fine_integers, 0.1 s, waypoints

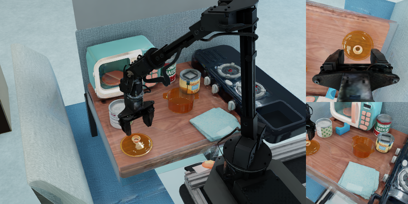R 225 171 81, -1 -1 -100, -24 97 -1, 51. Camera -377 343 656, 73 -26 -63, -34 -94 0
22468,17076,8102,3771,-31063,104,5095

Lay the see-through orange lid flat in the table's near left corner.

22682,17213,8518,3781,-31203,-8,5132
